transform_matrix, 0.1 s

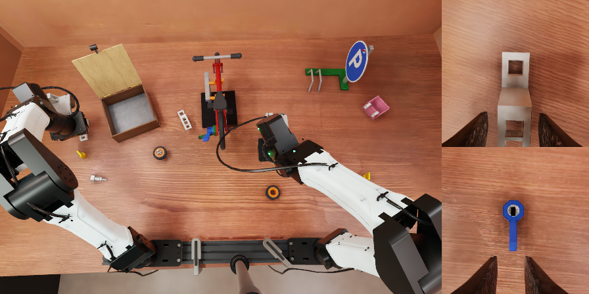R 309 -117 64, 48 1 -88, 4 -100 1, 22. L 380 496 37, 25 7 -97, 29 -96 0, 40. Camera 60 23 786, 32 2 -95, -1 -100 -2
right matrix: 0.875 0.043 0.482 0.309 0.043 -0.999 0.011 -0.117 0.482 0.012 -0.876 0.064; gripper: 0.022
left matrix: 0.923 0.291 0.251 0.380 0.282 -0.957 0.072 0.496 0.261 0.004 -0.965 0.037; gripper: 0.040

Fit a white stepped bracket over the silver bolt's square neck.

right matrix: 0.875 0.043 0.482 0.308 0.043 -0.999 0.010 -0.118 0.482 0.012 -0.876 0.064
left matrix: 0.924 0.291 0.250 0.380 0.282 -0.957 0.072 0.496 0.260 0.004 -0.966 0.036; gripper: 0.037
